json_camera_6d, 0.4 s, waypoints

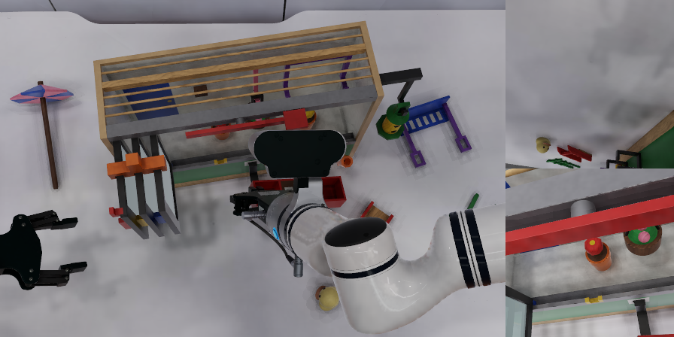R 5 35 773, -27 -15 95, 96 -5 27, 3. L -234 99 730, 84 -6 54, -31 -87 38, 54. Camera 868, 0 -30 -96
{"right": {"position": [0.005, 0.035, 0.773], "rotation": [-0.003, -0.988, -0.157, 0.962, -0.046, 0.270], "gripper": 0.003}, "left": {"position": [-0.234, 0.099, 0.730], "rotation": [-0.450, 0.483, 0.751, -0.309, -0.874, 0.376], "gripper": 0.054}}

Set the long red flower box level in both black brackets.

{"right": {"position": [-0.010, 0.027, 0.794], "rotation": [-0.110, -0.957, -0.269, 0.986, -0.139, 0.089], "gripper": 0.000}, "left": {"position": [-0.234, 0.099, 0.730], "rotation": [-0.449, 0.483, 0.751, -0.309, -0.873, 0.376], "gripper": 0.054}}
